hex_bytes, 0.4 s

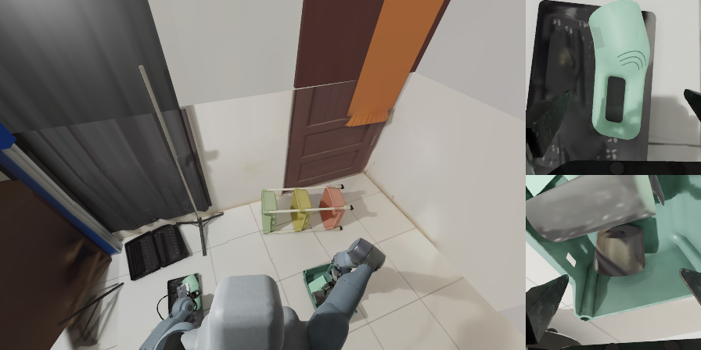R 435 1423 363, -3 93 -37, 100 -1 -9, 101. L -423 1416 380, -20 87 45, 92 0 40, 101. Camera 1550, 1 72 70, 100 -1 0

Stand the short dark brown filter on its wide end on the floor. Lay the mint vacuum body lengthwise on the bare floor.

810811A088048107DB0007FC7F8A137FD8007FC000
